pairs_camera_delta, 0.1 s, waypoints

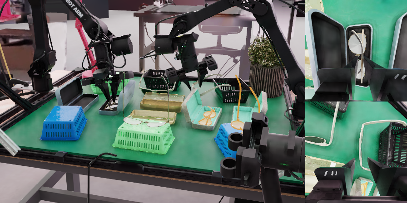R 152 -56 1349, 24 78 58, 96 -30 0, 32. L -146 -9 1322, 16 98 9, -96 13 25, 13. Camera 485, 0 -94 -35

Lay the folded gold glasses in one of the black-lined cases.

R: position x=+0 y=+0 z=+0 rotation rx=+0.1 ry=-0.4 rz=+0.0 | L: position x=-3 y=+2 z=+1 rotation rx=+0.3 ry=-0.5 rz=+1.2 grip=+2
